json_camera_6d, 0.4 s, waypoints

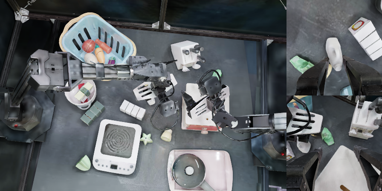R 164 -26 968, -48 -53 70, 84 -50 20, 57. L 27 -2 1049, -12 34 93, -89 38 -25, 22. Camera 1062, 1 -29 -96
{"right": {"position": [0.164, -0.026, 0.968], "rotation": [-0.246, -0.685, -0.686, 0.840, -0.504, 0.201], "gripper": 0.057}, "left": {"position": [0.027, -0.002, 1.049], "rotation": [0.437, 0.862, -0.258, -0.892, 0.379, -0.247], "gripper": 0.022}}

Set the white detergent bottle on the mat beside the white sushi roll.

{"right": {"position": [0.164, -0.027, 0.968], "rotation": [-0.245, -0.685, -0.686, 0.840, -0.503, 0.202], "gripper": 0.057}, "left": {"position": [0.024, 0.002, 1.057], "rotation": [0.435, 0.863, -0.258, -0.892, 0.373, -0.254], "gripper": 0.000}}
